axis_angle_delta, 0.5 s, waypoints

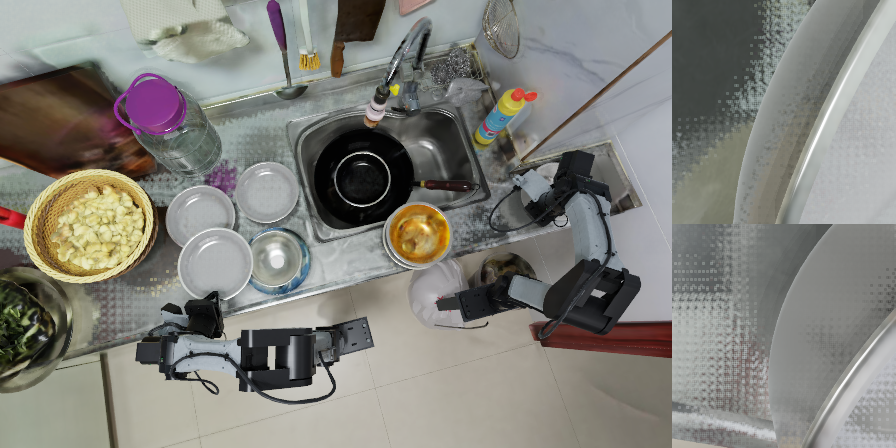R 191 -378 95, 6 -18 -98, 39 -90 19, 6. L 180 483 104, 66 -18 -73, 72 -12 69, 5. Camera 56 207 1085, 23 -6 -97, -25 -97 0

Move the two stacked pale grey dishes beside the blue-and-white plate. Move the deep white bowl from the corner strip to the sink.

right position: -0.2 10.4 2.1; rotation: -0.42 -0.24 -0.87 3.9; gripper: 0.0
left position: 13.1 -6.4 2.6; rotation: 0.12 -0.09 -0.99 16.9; gripper: 0.0
